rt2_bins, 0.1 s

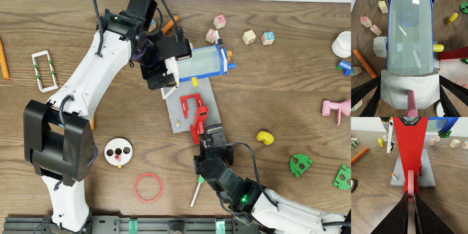R 240 -71 75, 82 25 -51, 28 -96 -2, 10. L 410 27 155, 11 -50 -86, -97 -22 1, 94. Camera 40 33 856, 32 -3 -95, 0 -100 4

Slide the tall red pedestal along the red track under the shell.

0 128 129 126 128 128 129 255 128 128 128 128 128 128 120
